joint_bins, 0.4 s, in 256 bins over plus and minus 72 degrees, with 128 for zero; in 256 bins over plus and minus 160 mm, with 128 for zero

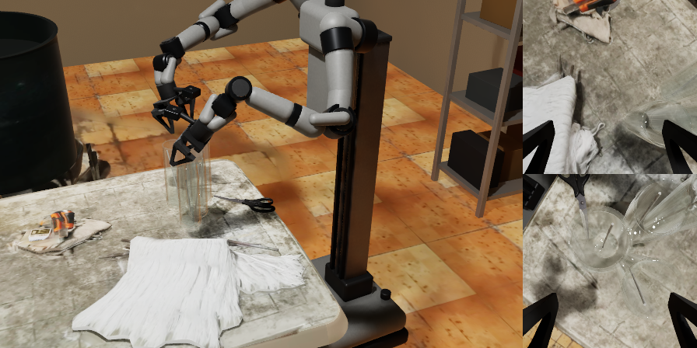R joints -50 35 -48 -91 -8 4 -85, 519 -57 265, -20 32 -93, 84 54 0, 90. L joints -17 31 -10 -120 6 72 -41, 597 153 280, 50 -40 -77, -64 -77 -1, 89. Torso joints 707. Base. Camera 1074 1668 1120, -38 -78 -50, -90 43 0

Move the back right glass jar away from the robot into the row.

128 128 128 128 128 128 128 255 128 128 128 128 128 128 128 255 128 142 137 128
